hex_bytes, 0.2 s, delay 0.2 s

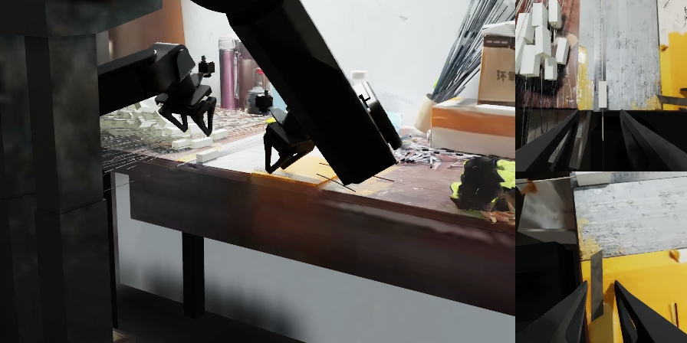R 40 363 1386, -37 86 33, 65 -1 76, 38. L -125 308 1474, 26 88 40, 83 1 -55, 59. Camera 384, 0 26 97, 100 -1 0

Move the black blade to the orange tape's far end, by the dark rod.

8078317B97E281E7FB9DF80080080080080080067A
